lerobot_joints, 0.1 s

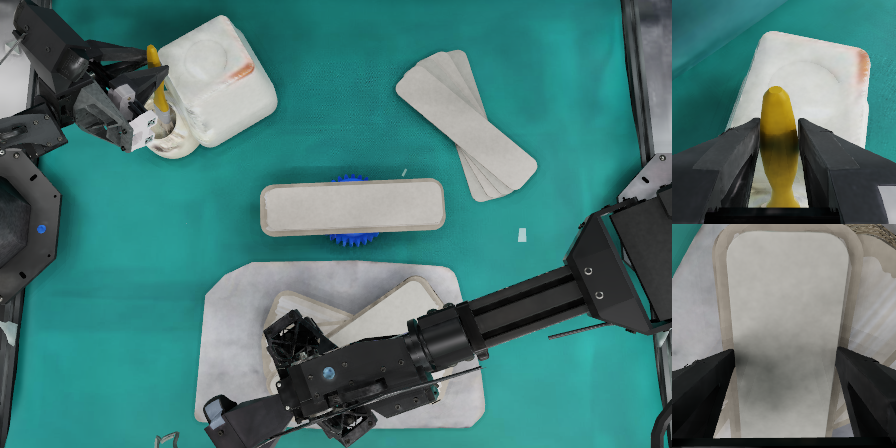R joints 20 41 -27 0 75 -17, -185 20 62, 1 -1 -100, 80 60 0, 55. L joints 18 -30 70 110 25 -125, 171 222 160, 63 -62 -47, -70 -71 0, 19. Camera -153 3 811, 20 0 -98, 1 -100 0
{"right_j1.pos": 19.6, "right_j2.pos": 41.3, "right_j3.pos": -26.7, "right_j4.pos": 0.0, "right_j5.pos": 74.9, "right_j6.pos": -16.5, "right_grip.pos": 78, "left_j1.pos": 18.0, "left_j2.pos": -30.0, "left_j3.pos": 70.3, "left_j4.pos": 110.0, "left_j5.pos": 25.3, "left_j6.pos": -125.5, "left_grip.pos": 27}

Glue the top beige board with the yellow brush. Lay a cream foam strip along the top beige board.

{"right_j1.pos": 19.7, "right_j2.pos": 41.4, "right_j3.pos": -26.2, "right_j4.pos": 0.0, "right_j5.pos": 74.3, "right_j6.pos": -16.9, "right_grip.pos": 93, "left_j1.pos": 17.8, "left_j2.pos": -26.5, "left_j3.pos": 72.0, "left_j4.pos": 119.8, "left_j5.pos": 27.8, "left_j6.pos": -134.4, "left_grip.pos": 9}
